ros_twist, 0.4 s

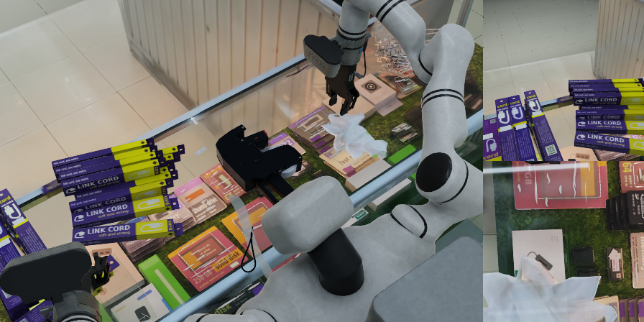R 386 -385 44, 0 0 -100, 100 -4 0, 33. L 240 313 232, 78 -24 -57, -30 -95 -1, 62. Camera -285 402 1015, 52 -40 -76, -60 -80 0

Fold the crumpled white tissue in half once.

right_twist: {linear: {x: 0.011, y: 0.002, z: -0.010}, angular: {x: 0.00, y: 0.00, z: -0.54}}
right_gripper: {position: 0.032}
left_twist: {linear: {x: 0.000, y: 0.000, z: 0.000}, angular: {x: 0.00, y: 0.00, z: 0.00}}
left_gripper: {position: 0.062}
